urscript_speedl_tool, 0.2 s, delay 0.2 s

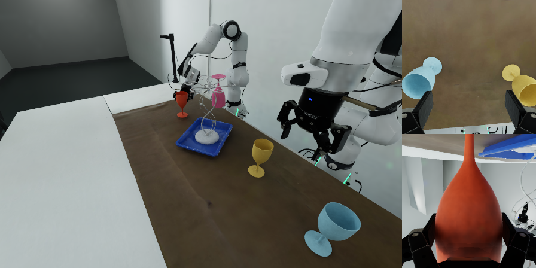R -137 476 1073, -13 9 -99, 99 4 -13, 80. L 249 280 327, 0 100 3, -45 -3 89, 88. Camera 616, 0 58 81, 100 1 0

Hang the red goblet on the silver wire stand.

speedl(in_tool([-0.027, -0.003, 0.010, -0.25, -0.06, -0.64]), a=5) # right
rq_move(139) # right
speedl(in_tool([0.000, 0.000, 0.000, 0.00, 0.00, 0.00]), a=5) # left
rq_move(0) # left
